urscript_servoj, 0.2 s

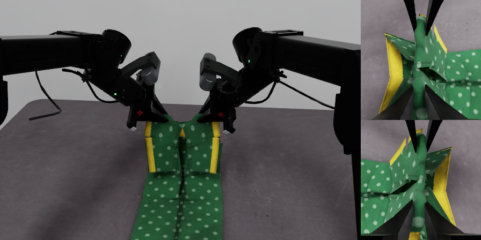R joints 22 112 104 -48 -30 -69, 427 -39 190, 25 65 -72, 93 4 36, 12. L joints -20 112 100 -44 36 65, 429 48 185, 23 -70 -68, -95 -3 -30, 12. Camera -309 -53 564, 88 8 -46, 9 -100 0
servoj([0.3905, 1.9598, 1.8179, -0.8314, -0.5299, -1.2034]) # right
rq_move(221) # right
servoj([-0.3446, 1.9590, 1.7417, -0.7626, 0.6277, 1.1374]) # left
rq_move(221) # left

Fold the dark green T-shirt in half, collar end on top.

servoj([0.4440, 1.7296, 1.5895, -0.7358, -0.5159, -1.1534]) # right
rq_move(255) # right
servoj([-0.3931, 1.7184, 1.5094, -0.6670, 0.6102, 1.0933]) # left
rq_move(255) # left
